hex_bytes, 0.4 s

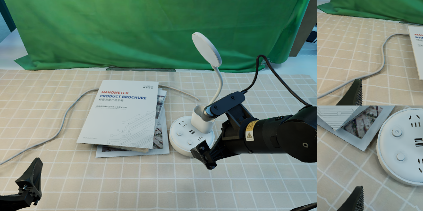R 138 393 262, -34 82 46, 80 0 59, 99. L -278 372 175, -7 24 97, 99 -11 10, 100. Camera 514, 2 72 69, 100 -3 0

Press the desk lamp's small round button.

7FE7FD7FD800800800004800800800800800800000
